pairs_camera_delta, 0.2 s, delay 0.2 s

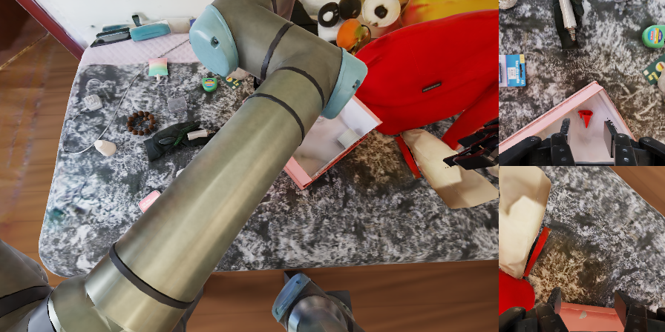R 468 -31 454, 2 27 96, -72 67 -18, 61. L 24 -208 559, -4 22 97, -7 -97 22, 40. Camera 713, 2 -26 -97

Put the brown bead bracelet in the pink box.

R: grip=+1 | L: position x=-138 y=-13 z=+61 rotation rx=-0.8 ry=-1.2 rz=-5.9 grip=-1
